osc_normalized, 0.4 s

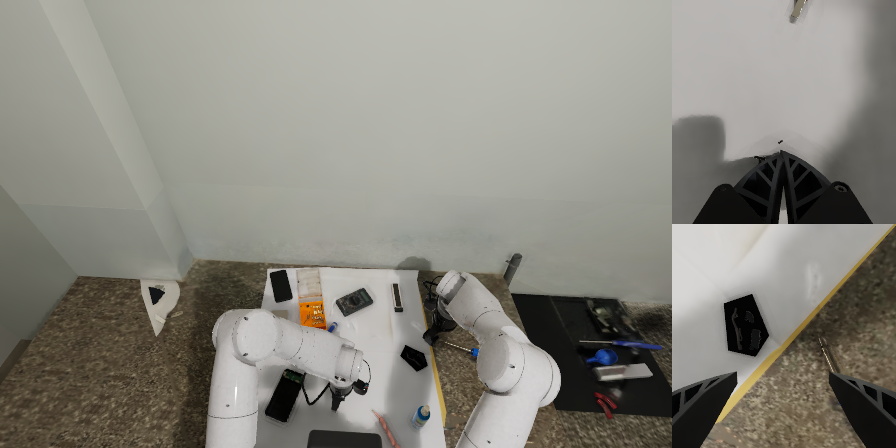R 475 -301 134, 1 0 -100, 71 -70 1, 79. L 310 9 13, -1 0 -100, -98 21 1, 4. Camera -75 16 1179, 70 3 -71, 6 -100 2

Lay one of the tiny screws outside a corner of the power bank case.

[0.000, 0.000, 0.000, 0.000, 0.000, 0.000, -0.99, 0.002, -0.004, 0.108, 0.000, 0.000, 0.000, 0.96]
